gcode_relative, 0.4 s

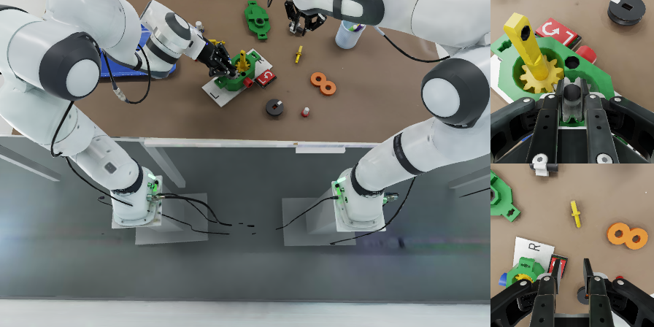R 447 -168 197, 3 2 -100, -52 -85 -3, 30. L 375 57 66, -10 -71 -70, -99 14 -1, 20. Camera -281 14 1001, 31 -1 -95, 1 -100 1

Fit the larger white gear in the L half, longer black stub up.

T1 G91 G1 X0.0 Y0.0 Z0.0 A0.0 B0.0 C0.0 S31.0
T2 G91 G1 X0.0 Y0.3 Z-0.5 A0.3 B-0.1 C0.1 S32.9
